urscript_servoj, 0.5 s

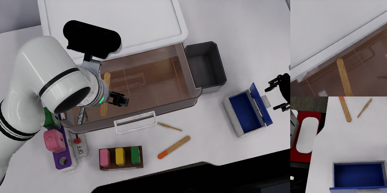R joints 28 79 -91 -43 73 90 -114, 312 -372 152, -4 32 -95, 99 13 0, 49. L joints -71 -98 101 91 -56 -112 -36, 363 70 311, 20 -10 -98, -47 -89 0, 63. Camera 159 27 978, 27 -6 -96, -21 -98 0
servoj([0.4955, 1.3777, -1.5884, -0.7520, 1.2714, 1.5748, -1.9966]) # right
rq_move(54) # right
servoj([-1.2439, -1.7106, 1.7687, 1.5859, -0.9795, -1.9602, -0.6312]) # left
rq_move(0) # left

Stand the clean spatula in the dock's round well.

rq_move(51) # right
servoj([-1.2802, -1.7071, 1.7589, 1.4915, -0.9352, -1.9759, -0.7559]) # left
